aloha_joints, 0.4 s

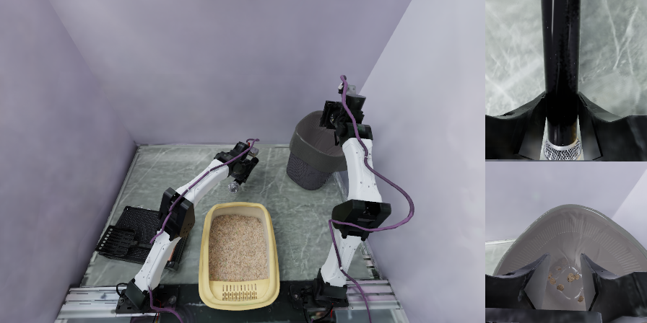R joints -8 121 136 -35 0 -1, 586 -389 355, 93 -13 -34, -13 -99 0, 43. L joints -36 140 132 -48 0 -2, 473 -34 91, 46 -32 -83, -56 -83 1, 38. Camera -50 -2 858, 63 -4 -78, -3 -100 3
[-0.622, 2.451, 2.297, -0.829, -0.008, -0.032, 0.44, -0.136, 2.113, 2.373, -0.618, 0.002, -0.010, 0.50]

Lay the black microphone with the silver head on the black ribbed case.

[-0.614, 2.161, 2.155, -0.867, -0.183, -0.291, 0.00, -0.137, 2.113, 2.383, -0.627, -0.003, -0.014, 0.49]
